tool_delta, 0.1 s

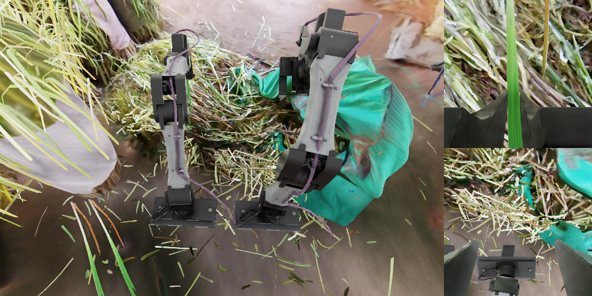R 221 530 461, 1 89 46, 100 1 -4, 87. L -161 771 781, -6 75 65, 99 -2 11, 13. Camera 959, 0 88 48, 100 0 0

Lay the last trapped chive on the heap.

R503504496498502499500 L497506521503499499498
